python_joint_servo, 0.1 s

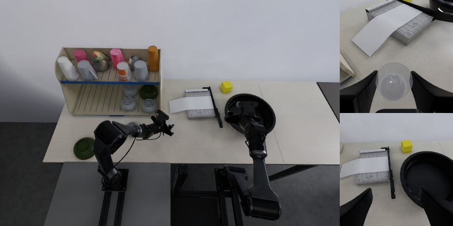R joints -7 50 -44 9 40 -11, 261 -322 281, 76 -2 -65, -2 -100 0, 80. L joints -39 102 -37 8 -23 -5, 309 17 90, 55 -55 -62, -71 -71 0, 53. Camera -181 33 1017, 52 -2 -86, -1 -100 2
right.servo_j([-0.118, 0.871, -0.769, 0.152, 0.697, -0.198])
right.gripper.move(0.080)
left.servo_j([-0.677, 1.783, -0.645, 0.147, -0.404, -0.079])
left.gripper.move(0.053)

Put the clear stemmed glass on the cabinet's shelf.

right.gripper.move(0.081)
left.servo_j([-0.676, 1.718, -0.664, 0.186, -0.329, -0.121])
left.gripper.move(0.012)
